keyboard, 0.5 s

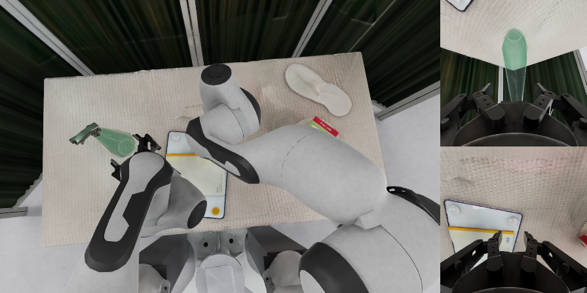R 7 889 192, 5 97 -22, 99 -3 10, 46. L -273 777 129, -69 50 52, -62 -2 -79, 85. Camera 985, 0 98 17, 100 0 0

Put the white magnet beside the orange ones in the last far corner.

R> r13 w1 x1 L> d10 r8 s8 x1
